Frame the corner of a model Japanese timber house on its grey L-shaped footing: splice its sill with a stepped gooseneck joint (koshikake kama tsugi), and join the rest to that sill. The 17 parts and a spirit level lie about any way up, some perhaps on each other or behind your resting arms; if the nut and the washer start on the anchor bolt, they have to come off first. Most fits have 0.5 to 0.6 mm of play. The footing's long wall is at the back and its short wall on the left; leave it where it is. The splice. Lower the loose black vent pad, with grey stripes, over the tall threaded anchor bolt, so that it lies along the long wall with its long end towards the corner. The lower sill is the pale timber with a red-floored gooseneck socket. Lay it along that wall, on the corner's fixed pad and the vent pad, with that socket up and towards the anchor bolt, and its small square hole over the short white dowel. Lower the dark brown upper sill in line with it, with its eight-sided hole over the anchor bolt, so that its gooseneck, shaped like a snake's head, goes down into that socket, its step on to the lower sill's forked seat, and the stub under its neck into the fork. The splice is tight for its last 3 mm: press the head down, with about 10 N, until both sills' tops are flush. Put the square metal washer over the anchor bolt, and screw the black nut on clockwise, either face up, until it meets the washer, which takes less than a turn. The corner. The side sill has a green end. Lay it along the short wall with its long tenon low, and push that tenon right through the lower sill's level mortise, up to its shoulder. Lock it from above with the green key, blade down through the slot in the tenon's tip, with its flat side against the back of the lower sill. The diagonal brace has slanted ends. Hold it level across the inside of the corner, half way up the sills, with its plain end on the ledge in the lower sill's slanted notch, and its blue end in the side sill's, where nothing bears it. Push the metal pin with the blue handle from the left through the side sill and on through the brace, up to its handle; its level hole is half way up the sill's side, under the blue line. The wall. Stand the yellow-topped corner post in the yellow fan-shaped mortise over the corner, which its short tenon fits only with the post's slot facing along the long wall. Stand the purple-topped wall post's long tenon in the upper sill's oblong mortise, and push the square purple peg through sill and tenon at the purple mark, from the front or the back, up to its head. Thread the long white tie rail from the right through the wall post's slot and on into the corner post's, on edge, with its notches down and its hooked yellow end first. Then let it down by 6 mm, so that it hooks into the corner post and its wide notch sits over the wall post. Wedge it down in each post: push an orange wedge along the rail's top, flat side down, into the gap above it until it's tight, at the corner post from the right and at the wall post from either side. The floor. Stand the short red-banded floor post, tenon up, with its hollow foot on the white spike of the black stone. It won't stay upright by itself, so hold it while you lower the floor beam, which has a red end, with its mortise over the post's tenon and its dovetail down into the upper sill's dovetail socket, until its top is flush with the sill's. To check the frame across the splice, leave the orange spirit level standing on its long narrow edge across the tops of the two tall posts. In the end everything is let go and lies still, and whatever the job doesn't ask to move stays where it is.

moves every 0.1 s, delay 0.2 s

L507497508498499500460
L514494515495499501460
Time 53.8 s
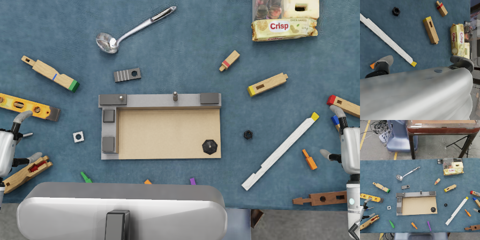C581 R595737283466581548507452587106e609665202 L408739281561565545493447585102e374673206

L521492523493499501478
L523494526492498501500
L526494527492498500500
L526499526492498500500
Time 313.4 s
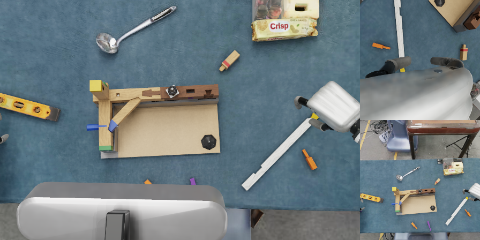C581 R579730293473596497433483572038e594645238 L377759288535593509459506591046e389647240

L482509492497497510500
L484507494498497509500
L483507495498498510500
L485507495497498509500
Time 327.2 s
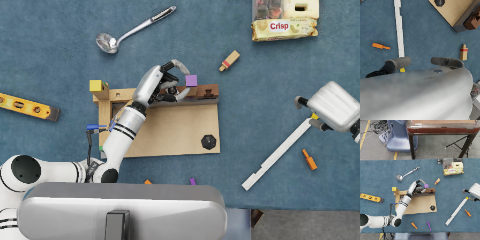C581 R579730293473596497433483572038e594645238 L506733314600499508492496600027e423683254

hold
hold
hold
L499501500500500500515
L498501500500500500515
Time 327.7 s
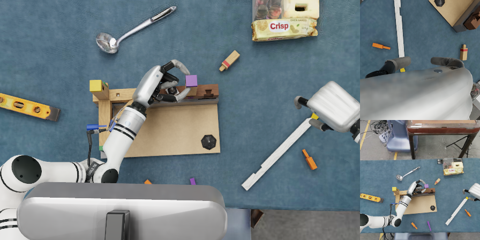C581 R579730293473596497433483572038e594645238 L506733314600499508492496600028e423683254

L499499499500500500510
L500497500500500499505
L500497501
L499497502
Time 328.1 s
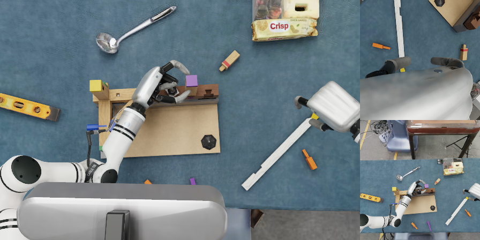C581 R579730293473596497433483572038e594645238 L505734314600500508492497600037e423683254

L500497501
L500497501
L500497501
L500498501
hold
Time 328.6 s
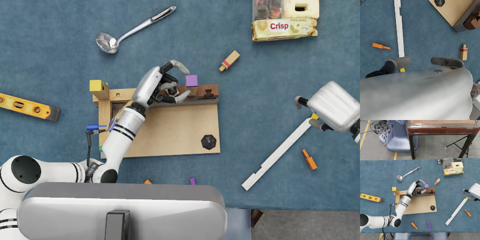C581 R579730293473596497433483572038e594645238 L505733314600499508492497600037e422683254

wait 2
R492504495500497500496 L499497500
R484509491499493499500 L497494500
R474515485497489500500 L492488500
R470517483497487499500 L489484500
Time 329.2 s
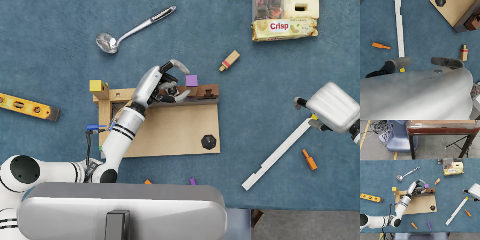C581 R578731292474596497431483570038e593646239 L505732314600499508492497600037e422682254

R470518483497487499500 L487482501501500501500
R470517483497487499500 L482479499502501503500
R470518482497487499500 L477476498502502506500
R470518482497487499500 L475474497503502507500
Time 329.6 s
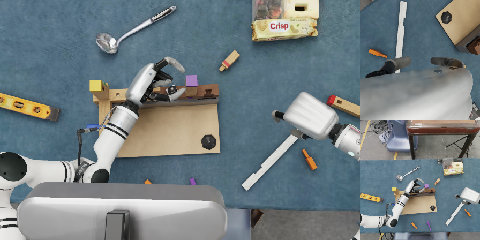C581 R567737286477597490420487558038e591648242 L501726313600500507493496600037e417676255

R482512489498492499500 L485485498502501504500
R481511489498492499500 L482490497502502506500
R476515485498489498500 L475489494503504509500
R469518481497486499500 L468483496505503511500
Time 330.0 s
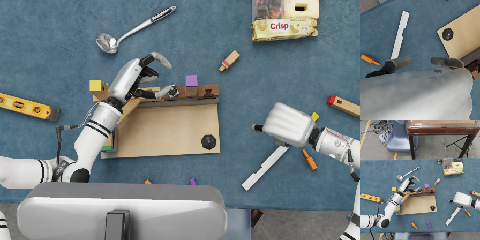C581 R557743280481597484411490545038e587651246 L493717312600508504497492600037e409663255

R482512488498492499500 L481491496503502507500
R482512489498492499500 L480500495503503507500
R477515486498489499500 L473507492503504510500
R470518482497486499500 L465507494505504512500
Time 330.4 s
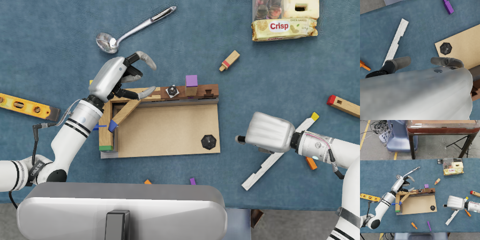C581 R548748275485597479406492533038e583653249 L484712310598518501501486599037e403654253

R482511489498492499500 L479505496503503507500
R482511490499492498500 L478506496503503508500
R476515486498489498500 L472507493504504510500
R469517481497486499500 L464508494505504512500
